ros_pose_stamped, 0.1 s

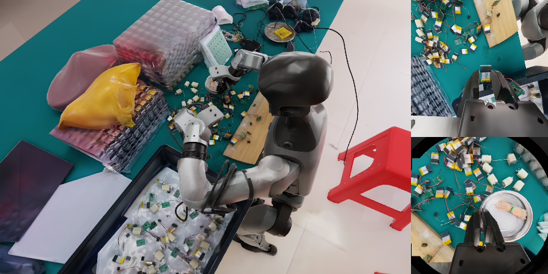R 286 -225 65, 39 31 -87, 62 -78 0, 4. L 231 42 149, -16 -30 -94, -88 47 0, 19. Camera 62 418 867, 20 -47 -86, -92 -40 0
right_pose: {position: {x: 0.2858, y: -0.2247, z: 0.0653}, orientation: {x: -0.912, y: -0.320, z: -0.244, w: 0.083}}
right_gripper: {position: 0.0036}
left_pose: {position: {x: 0.2313, y: 0.0425, z: 0.1487}, orientation: {x: 0.507, y: -0.844, z: 0.088, w: 0.150}}
left_gripper: {position: 0.0194}

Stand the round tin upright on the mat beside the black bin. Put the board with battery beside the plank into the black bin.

right_pose: {position: {x: 0.2677, y: -0.1732, z: 0.0644}, orientation: {x: -0.862, y: -0.439, z: -0.225, w: 0.116}}
right_gripper: {position: 0.0000}
left_pose: {position: {x: 0.2367, y: 0.0979, z: 0.1525}, orientation: {x: 0.512, y: -0.838, z: 0.096, w: 0.163}}
left_gripper: {position: 0.0073}
